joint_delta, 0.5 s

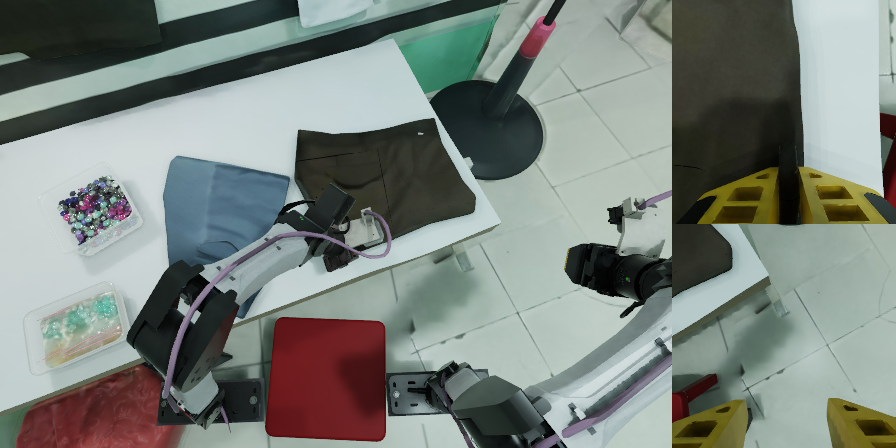R joints -58 79 89 -82 -20 -44, 193 -432 258, 45 -7 -89, -18 -98 -1, 41. L joints -39 110 69 -27 16 32, 299 -66 28, 10 -43 -90, -96 -28 2, 9. Camera 55 -36 832, 36 0 -93, -4 -100 -1

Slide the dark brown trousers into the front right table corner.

R500500500500500500499 L491477452544503498491
